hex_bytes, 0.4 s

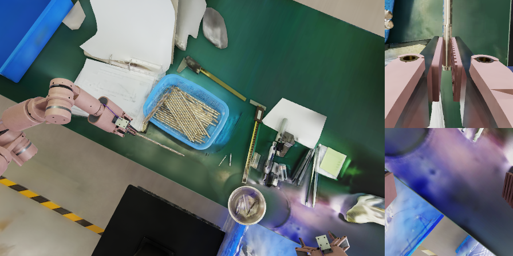R 381 911 -143, 14 95 28, 94 -22 27, 81. L -215 952 203, 34 93 -15, -42 1 -91, 7. Camera 1045, 0 98 22, 100 0 0

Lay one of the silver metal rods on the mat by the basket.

80080080080080080000078F8038FF7F4808814FFF
